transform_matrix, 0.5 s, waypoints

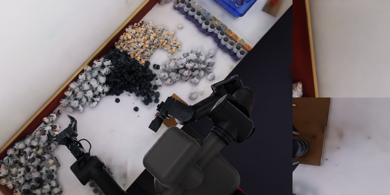R 203 -165 45, 0 0 -100, 99 13 0, 38. L 567 238 168, 96 -13 -24, -15 -99 -3, 107. Camera 175 7 1433, 11 -12 -99, -74 -67 0
right matrix: -0.132 0.991 0.001 0.203 0.991 0.132 0.002 -0.165 0.002 0.001 -1.000 0.045; gripper: 0.038
left matrix: 0.237 -0.146 0.960 0.567 -0.065 -0.989 -0.135 0.238 0.969 -0.030 -0.244 0.168; gripper: 0.107

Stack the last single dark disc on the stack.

right matrix: -0.299 0.954 0.002 0.236 0.954 0.299 -0.003 -0.144 -0.003 0.001 -1.000 0.062; gripper: 0.042
